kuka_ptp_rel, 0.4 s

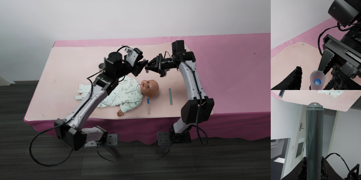R joints 3 89 93 -64 -63 111, 323 -60 325, 18 90 -40, -98 11 -18, 18. L joints -32 71 72 -10 20 3, 312 -38 395, 59 -79 -15, -80 -60 0, 39. Camera -186 21 941, 51 -2 -86, -4 -100 0

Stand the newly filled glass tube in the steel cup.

R: PTP_REL {A1 0.00, A2 0.00, A3 -0.06, A4 0.00, A5 0.00, A6 0.00}
R: GRIP(10.9)
L: PTP_REL {A1 -0.87, A2 4.68, A3 9.20, A4 -7.38, A5 0.88, A6 0.37}
L: GRIP(40.1)
